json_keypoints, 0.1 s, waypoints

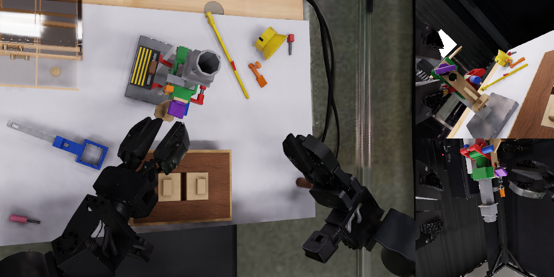R 311 -163 264, 68 71 19, -7 -20 98, 16. L 337 69 230, 77 -54 -35, 19 71 -67, 30. Camera 292 202 876, 4 -30 -95, -1 -95 30
{"right": {"points": [228.9, -247.6, 241.1, 312.0, -159.4, 246.6, 309.5, -166.4, 281.5]}, "left": {"points": [245.3, 133.2, 272.0, 342.1, 86.6, 213.1, 332.7, 51.1, 246.7]}}

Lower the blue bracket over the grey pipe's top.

{"right": {"points": [229.2, -248.0, 242.1, 311.9, -159.4, 246.8, 309.7, -166.4, 281.7]}, "left": {"points": [242.5, 136.4, 274.5, 339.4, 89.9, 215.7, 330.0, 54.6, 249.0]}}
